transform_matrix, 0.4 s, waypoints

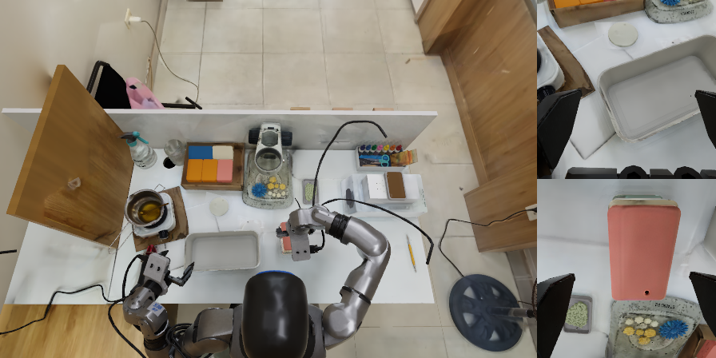R 243 -62 136, -2 -1 -100, -13 99 -1, 82. L 158 272 185, 72 -34 -60, -37 -92 8, 82. Camera 67 27 1037, 37 -1 -93, 1 -100 1
right matrix: -0.991 -0.134 -0.016 0.243 -0.133 0.991 -0.012 -0.062 0.017 -0.009 -1.000 0.136; gripper: 0.082
left matrix: 0.582 -0.372 0.723 0.158 -0.166 -0.925 -0.342 0.272 0.796 0.079 -0.600 0.185; gripper: 0.082

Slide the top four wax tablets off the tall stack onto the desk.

right matrix: -0.990 -0.139 -0.007 0.246 -0.139 0.990 -0.004 -0.058 0.007 -0.003 -1.000 0.132
